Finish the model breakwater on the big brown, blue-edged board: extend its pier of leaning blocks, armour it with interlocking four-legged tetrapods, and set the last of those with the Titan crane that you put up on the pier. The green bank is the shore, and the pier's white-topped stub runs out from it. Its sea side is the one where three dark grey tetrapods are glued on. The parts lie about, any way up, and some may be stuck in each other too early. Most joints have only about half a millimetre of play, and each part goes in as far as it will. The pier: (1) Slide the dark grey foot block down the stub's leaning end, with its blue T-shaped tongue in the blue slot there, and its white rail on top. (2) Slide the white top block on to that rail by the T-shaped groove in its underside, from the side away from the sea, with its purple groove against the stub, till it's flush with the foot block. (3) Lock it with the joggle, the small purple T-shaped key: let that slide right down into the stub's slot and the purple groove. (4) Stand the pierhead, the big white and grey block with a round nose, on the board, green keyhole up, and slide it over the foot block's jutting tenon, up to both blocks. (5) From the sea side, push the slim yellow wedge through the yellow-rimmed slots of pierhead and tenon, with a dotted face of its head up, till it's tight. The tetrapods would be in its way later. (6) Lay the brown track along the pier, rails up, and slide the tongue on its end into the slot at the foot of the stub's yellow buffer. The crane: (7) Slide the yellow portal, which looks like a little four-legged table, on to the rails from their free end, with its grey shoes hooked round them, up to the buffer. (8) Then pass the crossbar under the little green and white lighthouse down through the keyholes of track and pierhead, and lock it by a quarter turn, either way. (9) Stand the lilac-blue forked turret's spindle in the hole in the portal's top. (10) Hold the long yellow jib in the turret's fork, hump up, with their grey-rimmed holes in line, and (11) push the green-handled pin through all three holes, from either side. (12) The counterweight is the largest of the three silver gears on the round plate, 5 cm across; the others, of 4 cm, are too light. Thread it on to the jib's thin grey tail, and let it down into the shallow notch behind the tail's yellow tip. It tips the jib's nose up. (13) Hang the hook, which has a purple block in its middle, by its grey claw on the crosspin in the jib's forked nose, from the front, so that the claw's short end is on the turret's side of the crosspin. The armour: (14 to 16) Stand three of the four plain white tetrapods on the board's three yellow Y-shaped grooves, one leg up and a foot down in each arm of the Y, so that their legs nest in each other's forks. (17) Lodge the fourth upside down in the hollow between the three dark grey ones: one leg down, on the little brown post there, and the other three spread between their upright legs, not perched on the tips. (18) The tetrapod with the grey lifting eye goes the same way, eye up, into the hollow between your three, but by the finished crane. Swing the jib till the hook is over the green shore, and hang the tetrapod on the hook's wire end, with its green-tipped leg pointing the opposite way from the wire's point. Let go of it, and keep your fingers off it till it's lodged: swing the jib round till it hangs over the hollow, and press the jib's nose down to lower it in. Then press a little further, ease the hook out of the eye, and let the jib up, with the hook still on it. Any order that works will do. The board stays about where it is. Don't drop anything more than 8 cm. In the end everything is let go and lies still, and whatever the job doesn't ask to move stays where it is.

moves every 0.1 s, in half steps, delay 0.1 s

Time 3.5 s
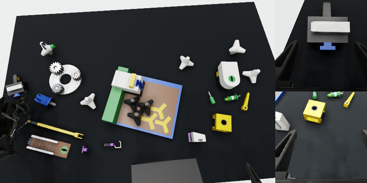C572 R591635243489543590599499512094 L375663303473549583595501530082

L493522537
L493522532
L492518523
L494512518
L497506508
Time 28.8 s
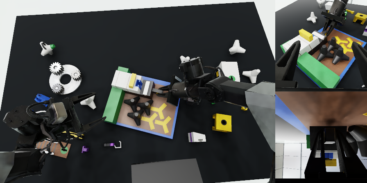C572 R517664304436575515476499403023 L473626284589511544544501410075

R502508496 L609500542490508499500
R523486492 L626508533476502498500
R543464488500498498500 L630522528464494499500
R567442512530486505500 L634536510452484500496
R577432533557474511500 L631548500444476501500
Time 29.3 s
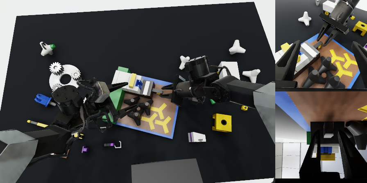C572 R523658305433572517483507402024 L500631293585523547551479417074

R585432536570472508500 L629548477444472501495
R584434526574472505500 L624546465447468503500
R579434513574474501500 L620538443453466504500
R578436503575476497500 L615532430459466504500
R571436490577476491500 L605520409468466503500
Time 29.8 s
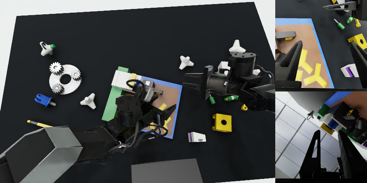C572 R542641311421549538507568427024 L527641285566548557575449457070

R568440484577476487500 L595512400473462506500
R558444475576478483500 L584500387484462505494
R555448473574480481500 L577490382491464505494
R543452466574480479500 L570510392504470518495
R535456465574482477500 L567528408517474534500
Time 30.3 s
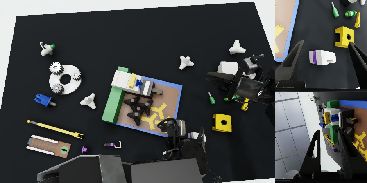C572 R556626306417529548530595495024 L544641262537559572587451495063

R528462460573482472500 L557568429524482550500
R526466458573482472500 L552594440526488563500
R500500500500500500500 L500500500500500500500
R500500500500500500500 L500500500500500500500
R501498494517494493500 L490474497
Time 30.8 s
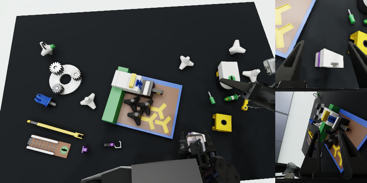C572 R559618301415520548541583537024 L544645264511556582595470507063

R505502494508498497500 L494478499
R502508498 L498486502
R504508500 L498492500
R504508500 L498494500
R504510500 L500494500
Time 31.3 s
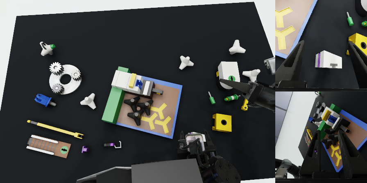C572 R559618300414519548541582540024 L544644264512555582595470506063

R502508500 L500494500
R502510500 L500496500
R501504486475502508506 L500496498
R501500470456502518506 L500494498
R502490458442504525512 L500494500
R503484450431504528510 L500494500
R501482444425504531515 L500494500
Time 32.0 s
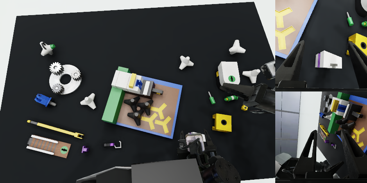C572 R559616292411522540525597502037 L544644264512556582595470506063

R501478444423506531511 L500496498
R501482448431504526512 L498496498
R500484454440504521508 L500496500
R499488464454504516508 L500494500
R499488472465504513505 L500494500
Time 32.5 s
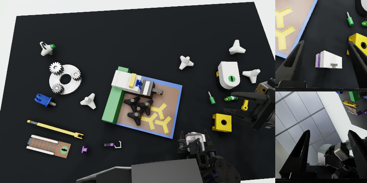C572 R558611280407521529501583444057 L544644264512556582595470506063

R500494482477502508500 L500496498
R501500488484502505500 L500496500
R503504494490502501500 L500494500
R502504498 L500494500
R502504502 L500496500
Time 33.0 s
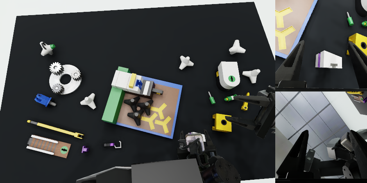C572 R558610277406521527499577437059 L544644264512556582595470506063

R502504502 L500496498
R502504502 L500496498
R502504502 L500496500
R502504502 L500494500
R502504502 L500494500
R502504502 L500496500
L500496500
L500494500
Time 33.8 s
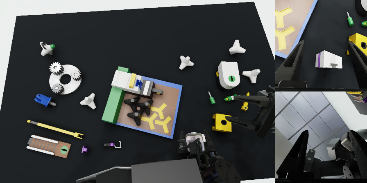C572 R558611278406521527499577436059 L544644264512556582595470506063

L500494500
L500496500
L500496500
L500496500
L500494500
L500494500
L500496500
L500496498
L500496498
L500496500
L500496500
L500496500
L500496498
L500496500
R491522515495504491500 L482490526498512502500
R481546530487506483500 L463486555497526506500
R463568529480500472500 L426478586501536508500
R454582524482498460500 L403472598505544509500
R448588497482484450500 L382460584517550510500
R450590475485472442500 L371448571527552508500
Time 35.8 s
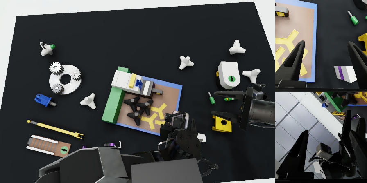C572 R551628283419553526522567429059 L530642280539556574592481466062

R462582452488458437500 L362448540537552507500
R472572437490448435500 L360450519545548508500
R486552434495442439500 L363456486553546513500
R496538435499436444500 L367456466559542513500
R509520445503434446500 L386458452555534513500
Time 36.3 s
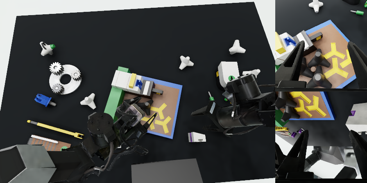C572 R548645270459591496580534451059 L501631280570531564563515424062

R513508449505432448500 L404462447551526513500
R513500463506438456500 L434468450541520508500
R512496473505444464500 L449476459532512507500
R509512485504462478500 L468484471520508506500
R501528488501478490500 L478488482512504503500
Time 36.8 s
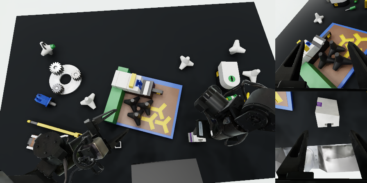C572 R552646261498600491600502499059 L485625269579517559547545424062

R501530492501492494500 L489492491508502501500
R501526492 L494496497
R501514494
R502506496
hold
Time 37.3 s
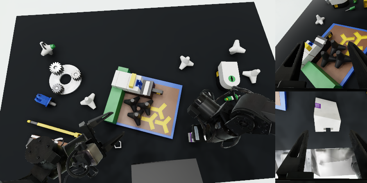C572 R552650260501600492600499503059 L484624268580515559546547425062

hold
R498520496500498502500
R497538492
R501542490
R501538492
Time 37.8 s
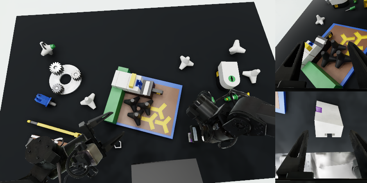C572 R552656260500600493600500504059 L484624268580515559546547425062

R501528494
R501522494
R500512496
R500506496
R500502498498498502460
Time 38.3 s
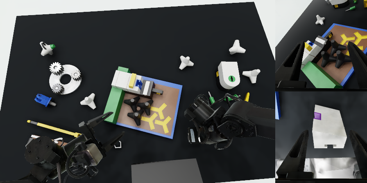C572 R552660259501600492600500504059 L484624268580515559546548425062

R500500498498498502460
R500500498500500500460
R500500498500502500460
R500500498500500500460
R498500498500500500460
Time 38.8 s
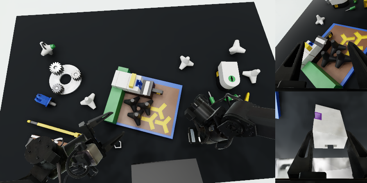C572 R552660259500600492600500505042 L484624268580515559546548425062

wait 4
R498470502500502502490 L524508518
R496438504 L547514538
R452424524500524522490 L559522541498500502500
R412424542498546540490 L557526535
R395426551494554548490 L544522520
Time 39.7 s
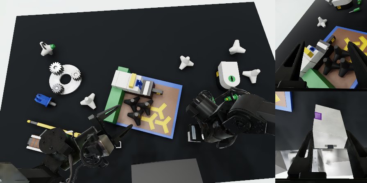C572 R544649262487599490598512486042 L492625275579514560547548426062

R391426550488554549490 L531518511
R391430552481550551490 L516512505
R391432554479548554490 L508506503
R405444554477542550490 L504502502
R419454553478536544490 L504500502
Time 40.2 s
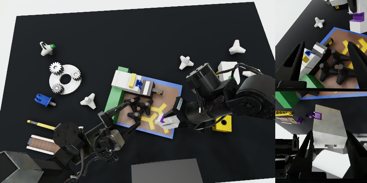C572 R518631273440579489568543441042 L496628276579516559546548425062

R440464545483526535490 L504500502
R455470534487518529490
R472478524490510521490
R482482516495506514490
R491490511499504506490
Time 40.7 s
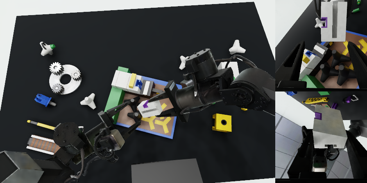C572 R508625281423563490548547426042 L496627277579515559546548426062

R495492506
R498494504
R500494502
R500494502
R498494502
R498494502
R500496502
R500494502
R500494502
R500494502
R500496502
R498494502
R498494502
R500494502
R500494502
R500494502
R500496502
R500494502
R500494502
R498494502
R500496502
R500494502
R500494502
R498494502
R498494502 L515510507
R500494502 L531520517498502498500
R500494502 L536520519
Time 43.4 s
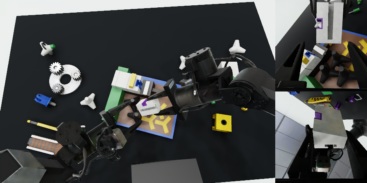C572 R507625281423563491547547426042 L499629279579515559546548425062

R500494502 L534516521
R500494502 L527506516
R498494502 L519506512
R498494502 L509504507
R500494502 L504502502
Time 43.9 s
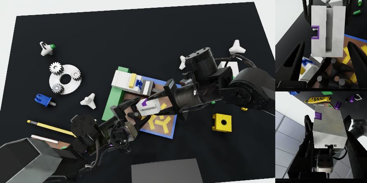C572 R507625281423563491547547426042 L504631282580515558546547425062

R500494502 L500500500500500500460
R500494502 L500500500500500500460
R500494502 L500500500500500500460
R498494502 L500500500500500500460
R498496502 L500500500500500500460
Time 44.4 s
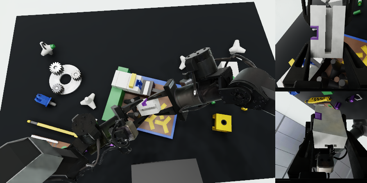C572 R507625281423563491547548426042 L504631282580515558546547425041

R500494502 L500498500500500500460
R500494502
R500494502
R500494502
R500494502
R498496502
R498496500
R498496500
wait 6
R500498502500500502514
R500498502500500502513
R500498500500500502511
hold
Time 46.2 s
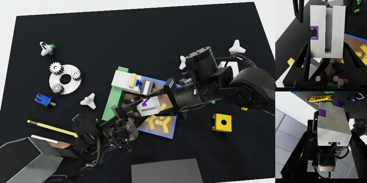C572 R507624281421561491547549426053 L504632282580517558545547424041

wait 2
R502504498
R502504498
R502504498
R522488500
R540474504
R547464508
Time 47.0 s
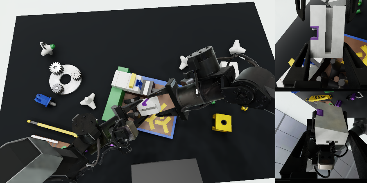C572 R510622281422562490547547425053 L504631282580516558546547424041

R543460508
R526476504
R510490501
hold
hold
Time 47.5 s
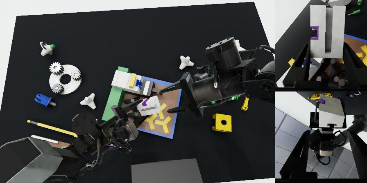C572 R516617283421561491546549426053 L504631282580516558546547424041

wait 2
R492482477504502496500 L502498498483498488490
R482460454508506497500 L502494496464496477490
R476424432514510505500 L505494492449496467490
R484408428519516510500 L507488495439494460490
R474446451519520516508 L507488495443492463490
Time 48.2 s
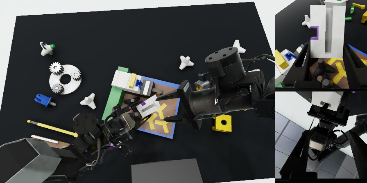C572 R511608273422563503540554426053 L505632280581519555555505417041

R464494479516524518508 L505488494449494467490
R463546493511524511510 L504490496458496474490
R463564489509520511506 L502490498470496481490
R477568490507522511508 L502492500481496486490
R486568483507520511506 L502492498489498491490
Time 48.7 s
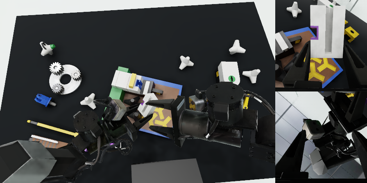C572 R503614272418547531512568428070 L506631279583520552556464426041

R500564478507520511508 L500494500494500495490
R510560475505520512506 L500496500
R524552474503522512508 L500494502
R535546473503522512506 L500494502
R533532491503522516500 L500496502
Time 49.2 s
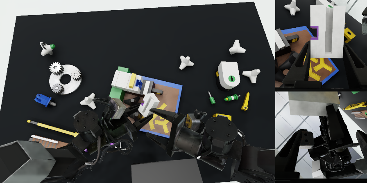C572 R507623269420535549490572431081 L506631279583521552556462426041

R529522509500522518500 L500496502
R519512532500522518500 L500496502
R512508545499522516500 L500496502
R507506539499516510500 L500496502
R504506522499508506500 L500496500
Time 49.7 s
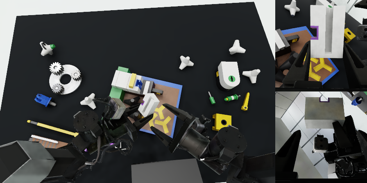C572 R512624276426522564466569436081 L506630279583520552556462426041

R501504510
R500504504
R498504500
hold
hold
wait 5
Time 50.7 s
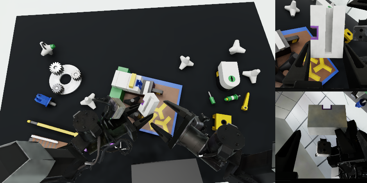C572 R512625277426521564464568436081 L506630279583520552555462426041

hold
R487504515
R471508530
R467510531
R470512525
R476510518
R483508514
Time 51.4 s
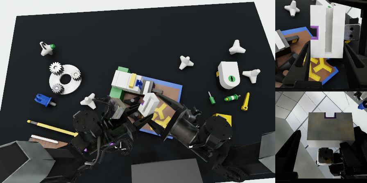C572 R506626283426521564464568437081 L506630279583520552555462426041

R489506507
R496502504
R498500500502500502460
R500500500502500502460
R500502500500500500460
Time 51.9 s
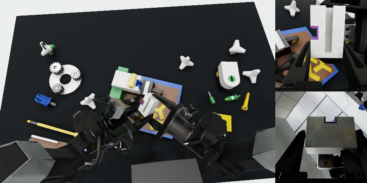C572 R505626284426520564463568437064 L506630279583520552555462426041

R500502500500500498460
R500502500500500498460
R500500500500500500460
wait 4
L500500500500500500514
L500500500500500500513
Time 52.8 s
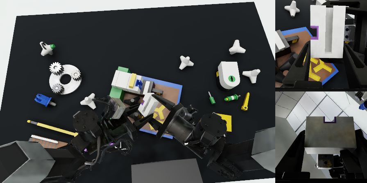C572 R505627284426520564463568437064 L506630279583520552555462426042

L500500500500500500510
hold
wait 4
L479496488
L458492476
L448488471
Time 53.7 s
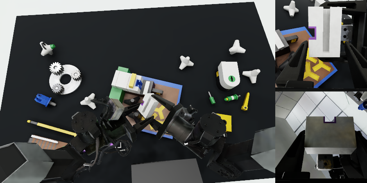C572 R505627284426521564464568436064 L503629277584520551554461426053

L448484473
L469488485
L486494497
L496500500
L498502500
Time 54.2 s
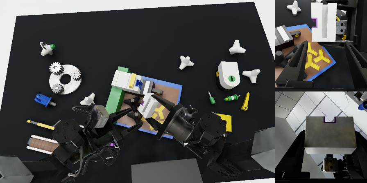C572 R505627284426521564464568436064 L497626274583519552555462426053

L498504500
L498504500
L498504500
L498504500
L498504500
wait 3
R499508508511492485490 L479502514510504503500
R499516516525484470490 L457502526520506504500
R499518530538478459490 L426500540530506507500
R501516538545474452490 L410500538535508509500
R506518543549470450490 L407502534535506511500
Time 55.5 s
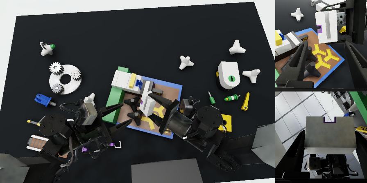C572 R504633288423529557503591458064 L483626279588511547548482414053

R510516543551466450490 L413502524533506513500
R518514544553466451490 L430504514525504512500
R520510542552462453490 L445502509519502510500
R520508546554460457490 L463500505514502505500
R520506550554460459490 L476502504508502505500
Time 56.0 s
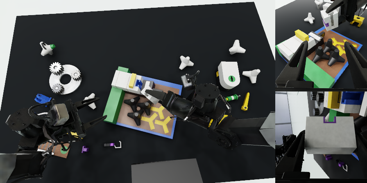C572 R508637297420538546547588509064 L470626280589509545545501411053

R509516559554458461490 L490504503
R496526564554454461490 L496502504
R492538572554454463490
R489544573553452467490
R498548572553452471490
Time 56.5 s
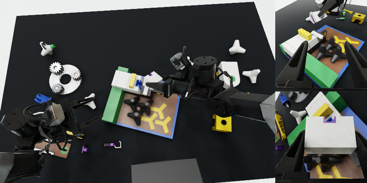C572 R508642312417546533554546571064 L468626280589510544544502410053

R504552567553450473490
R509548555546456478490
R510542547540464483490
R499538532527474490490
R490532521515484493490
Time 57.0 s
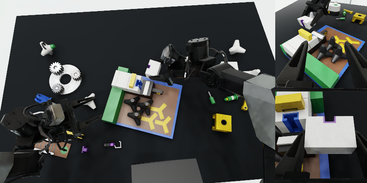C572 R510651325416550522527503596064 L468626281589510544544503410053

R483526509506492497490
R482518502
R488508501
R492500499
R496498500
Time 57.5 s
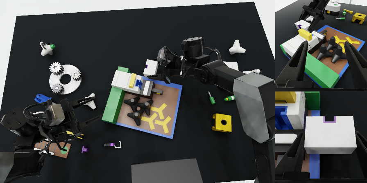C572 R508655326416550521524500597064 L468626281589510544544503410053

hold
R496498500
R496496500
R498496498
R498498498
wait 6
R497502494
R495502490498500500490
R495502488
